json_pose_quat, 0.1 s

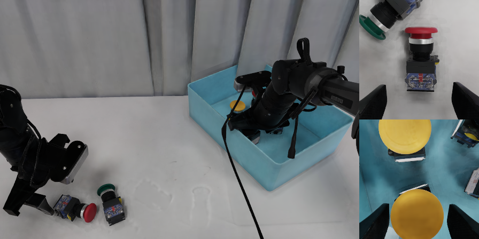R 536 -194 56, 34 10 -93, 30 -96 1, 57. L 363 219 62, 3 -17 -98, -95 30 -9, 65. Camera -4 -12 576, 75 -1 -67, -2 -100 -1
{"right": {"position": [0.536, -0.194, 0.056], "rotation": [0.024, -0.972, -0.147, -0.180], "gripper": 0.057}, "left": {"position": [0.363, 0.219, 0.062], "rotation": [0.036, 0.586, -0.805, 0.079], "gripper": 0.065}}

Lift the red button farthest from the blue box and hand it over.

{"right": {"position": [0.541, -0.193, 0.082], "rotation": [0.027, -0.967, -0.146, -0.205], "gripper": 0.058}, "left": {"position": [0.364, 0.215, 0.046], "rotation": [0.047, 0.580, -0.810, 0.072], "gripper": 0.066}}
